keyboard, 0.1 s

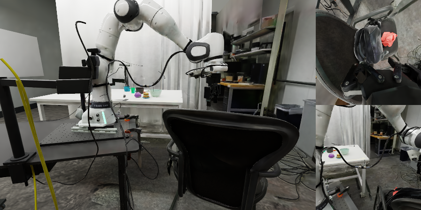R 290 180 756, 4 100 1, 69 -4 73, 80. Camera 330, 0 24 97, 100 0 0

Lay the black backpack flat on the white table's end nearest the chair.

> a2 s5 q1 x5
